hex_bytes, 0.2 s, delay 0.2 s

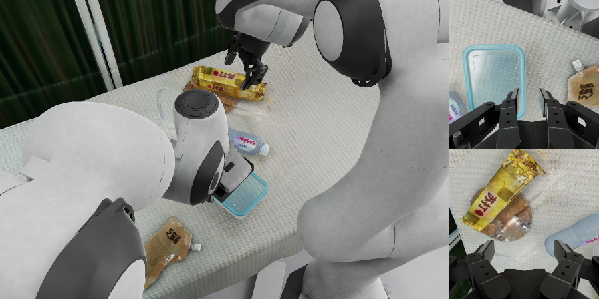R 30 832 785, -34 94 -3, 46 14 -88, 78. L -23 862 465, 6 100 6, -68 9 -73, 27. Camera 981, 0 83 55, 100 0 0

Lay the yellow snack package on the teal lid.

80C73E895813918A6413E800800800800800800ADF
